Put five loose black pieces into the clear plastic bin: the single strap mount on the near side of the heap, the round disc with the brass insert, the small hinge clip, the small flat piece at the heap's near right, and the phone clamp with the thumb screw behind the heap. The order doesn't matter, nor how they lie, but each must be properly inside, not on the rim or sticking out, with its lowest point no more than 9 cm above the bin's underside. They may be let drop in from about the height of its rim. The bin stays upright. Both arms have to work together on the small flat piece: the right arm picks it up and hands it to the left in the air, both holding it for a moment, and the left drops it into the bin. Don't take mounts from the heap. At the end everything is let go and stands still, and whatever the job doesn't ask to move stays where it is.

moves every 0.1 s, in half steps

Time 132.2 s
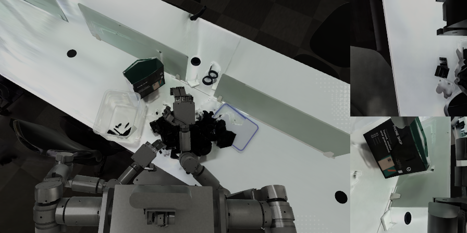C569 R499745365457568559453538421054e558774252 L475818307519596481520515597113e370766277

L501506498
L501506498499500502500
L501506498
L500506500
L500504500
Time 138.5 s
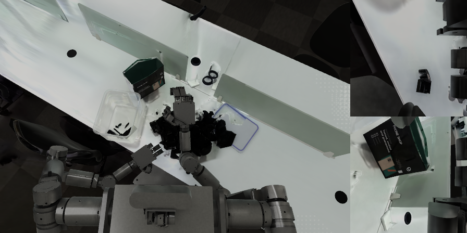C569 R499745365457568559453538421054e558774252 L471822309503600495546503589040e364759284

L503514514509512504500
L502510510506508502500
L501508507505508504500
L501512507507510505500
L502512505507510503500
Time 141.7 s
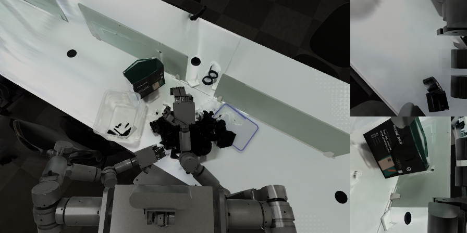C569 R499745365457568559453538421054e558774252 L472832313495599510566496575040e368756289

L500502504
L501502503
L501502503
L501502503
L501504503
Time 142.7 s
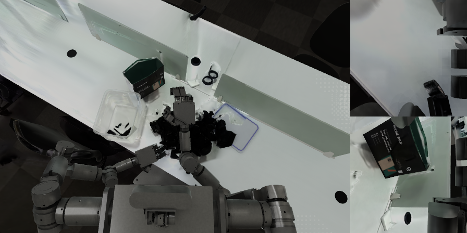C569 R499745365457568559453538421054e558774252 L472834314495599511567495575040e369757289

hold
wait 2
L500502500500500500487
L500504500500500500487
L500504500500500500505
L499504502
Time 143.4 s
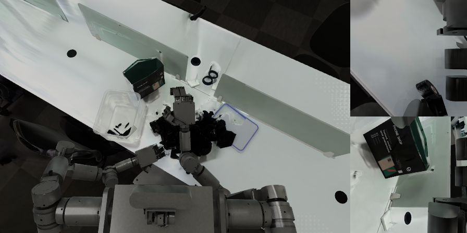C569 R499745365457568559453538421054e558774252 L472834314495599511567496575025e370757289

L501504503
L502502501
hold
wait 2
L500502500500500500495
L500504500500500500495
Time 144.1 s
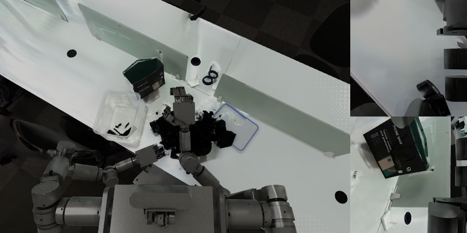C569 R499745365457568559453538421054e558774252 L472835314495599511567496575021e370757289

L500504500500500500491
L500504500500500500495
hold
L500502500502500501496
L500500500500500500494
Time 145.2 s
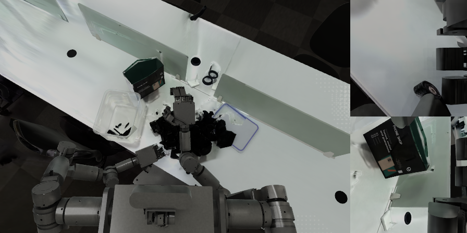C569 R499745365457568559453538421054e558774252 L473835314495599511567495574004e370757289

L500488500
L500484500
L500482500
L500490500
L500500500
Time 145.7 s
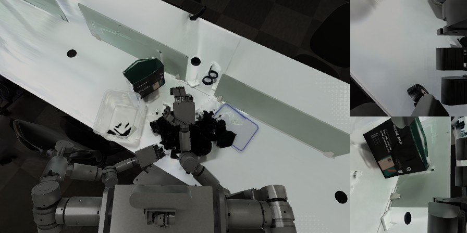C569 R499745365457568559453538421054e558774252 L473832314495599511567495574004e369756289

L500500500
hold
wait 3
L498488499500500500540
L497478497500500500540
L495482496500500500522
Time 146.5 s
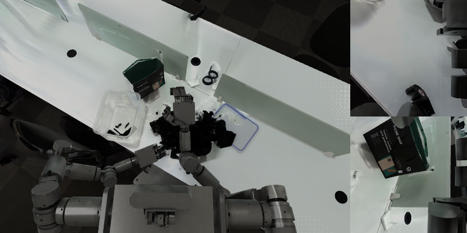C569 R499745365457568559453538421054e558774252 L472829313495599512567495574043e367755289

L492490492500500500507
L495494496
hold
hold
hold
L500502500501500498495
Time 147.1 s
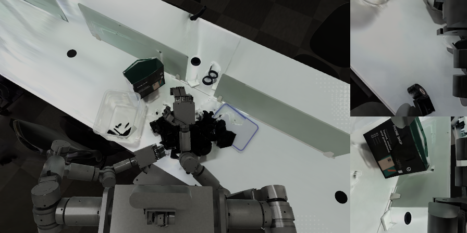C569 R499745365457568559453538421054e558774252 L472828313495599512567495574046e366755289

L500504500502500496495
L500506500503500497500
L501506498
L500504500503500497500
hold
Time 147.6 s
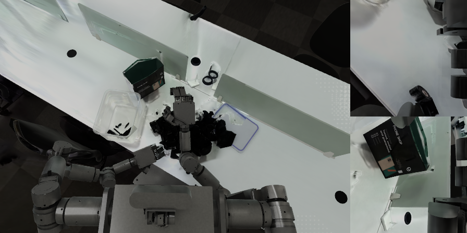C569 R499745365457568559453538421054e558774252 L471830313497599514566491574040e367756289

L501504498
L501504498501500498500
L501504498
L500504500502500496500
L500504500
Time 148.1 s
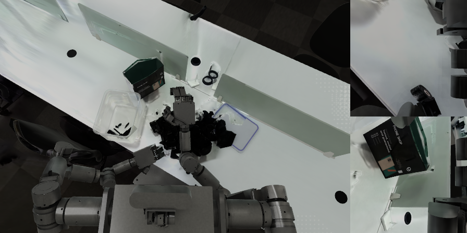C569 R499745365457568559453538421054e558774252 L471831313499599515566490574040e367757288

L501506498
L501506498503500499500
L501504498
L501504498
L500504500
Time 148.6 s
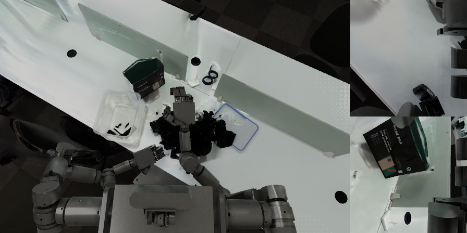C569 R499745365457568559453538421054e558774252 L471832313499599516566488574040e368758287

L500504500
L503504499
L503504499
L501506498
L501506498
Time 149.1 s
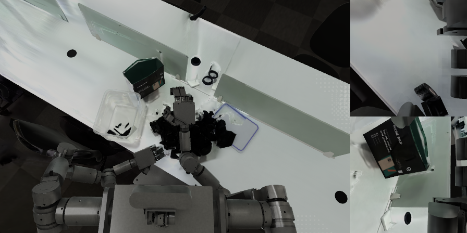C569 R499745365457568559453538421054e558774252 L471833313499599516566488574040e369758287

hold
L500502500
L500504500
hold
L500500500
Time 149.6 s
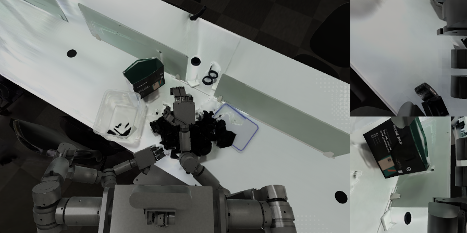C569 R499745365457568559453538421054e558774252 L471834313499599516566488574040e369759287

hold
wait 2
L500502500500500500487
L500504500500500500487
L500506500500500500505
L500504500
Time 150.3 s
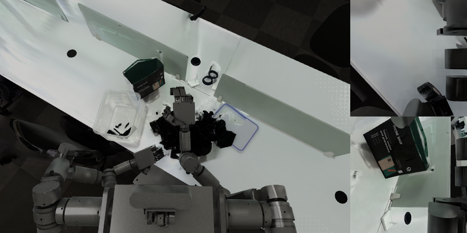C569 R499745365457568559453538421054e558774252 L471835313499599516566488574026e370759287

L502504501
L502506501
L500504500
hold
hold
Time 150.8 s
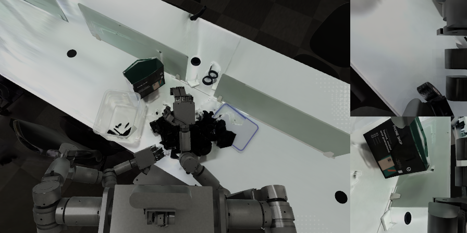C569 R499745365457568559453538421054e558774252 L471835313500599517566488574025e371759287

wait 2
L500502500500500500495
L500504500500500500495
L500506500
L500504500
L500504500
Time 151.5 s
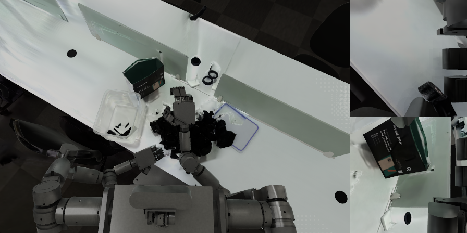C569 R499745365457568559453538421054e558774252 L471836313500599517566487574019e371760287

hold
hold
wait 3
L500502500500500500493
L500504500500500500493
L501504498500500500496
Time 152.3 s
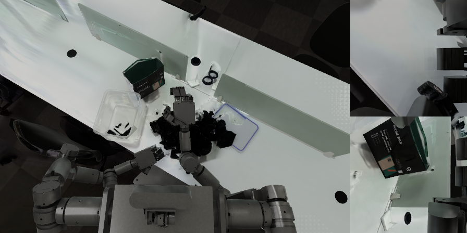C569 R499745365457568559453538421054e558774252 L472836313500599517566487574011e372760287

hold
L501502498500500500506
L500502500500500500508
L500502500499500502506
L500502500499500502506
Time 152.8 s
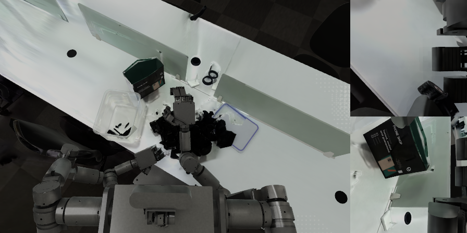C569 R499745365457568559453538421054e558774252 L472836313500598518566487574008e372760286

L498502499498500499507
L498500499498500499507
L500500500500500500507
L501502498500500500507
L500502500500500500506
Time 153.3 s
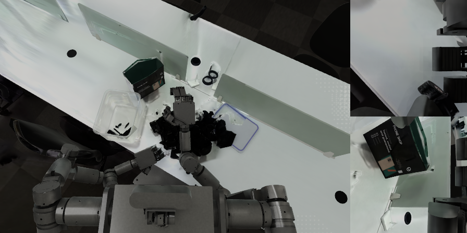C569 R499745365457568559453538421054e558774252 L472836313500599517566487574008e372760287

L500500500500500500505
L500500500500500500506
L498500499500500500507
L498496499500500500507
L500490500498500499507
L500484500498500499506
L500478500500500500505
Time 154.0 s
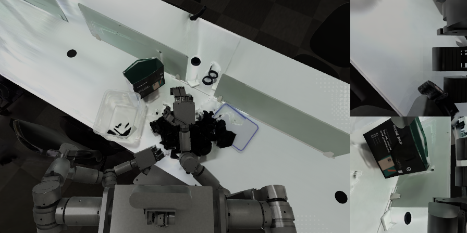C569 R499745365457568559453538421054e558774252 L472835313499599516566488574008e371759287

L500486500500500500506
L500496500500500500507
L500500500500500500507
L500500500500500500507
L500500500500500500507
L501454503497494497507
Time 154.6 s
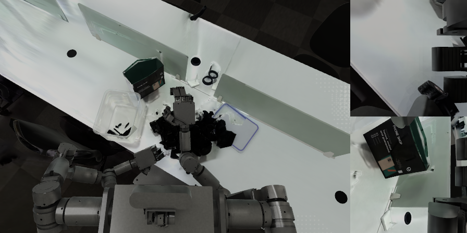C569 R499745365457568559453538421054e558774252 L472832312499599516566488575008e369758287

L502408505498486495506
L499400508495484496505
L497402512493484495505
L495402517494486493505
L494400519494486493507
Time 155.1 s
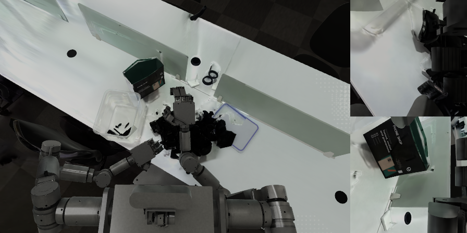C569 R499745365457568559453538421054e558774252 L471805316502599514554488583008e359750289

L486402527495484496508
L484404532496484494506
L476408540496484494505
L468416545495486496506
L457426551496486494506
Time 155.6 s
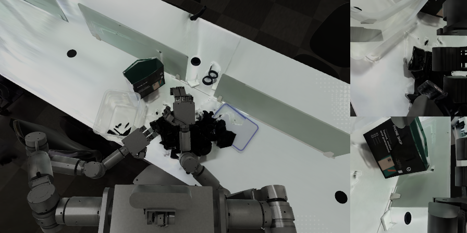C569 R499745365457568559453538421054e558774252 L465780326505599510541489590008e354737295

L446432560498484495507
L458460543499488497507
L474482526498494499507
L480492517498496499507
L480490517501496498506e478502480
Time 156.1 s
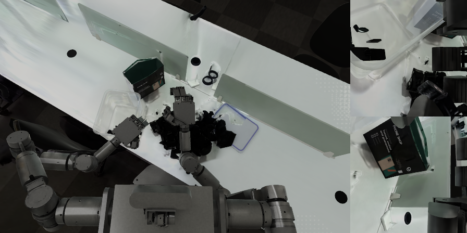C569 R499745365457568559453538421054e558774252 L456772335506599509533489594008e347728294

L480492517500496500506e479506478
L480494517498496499507
L480492517499496497506
L483494514498496499505
L484498513500496500506
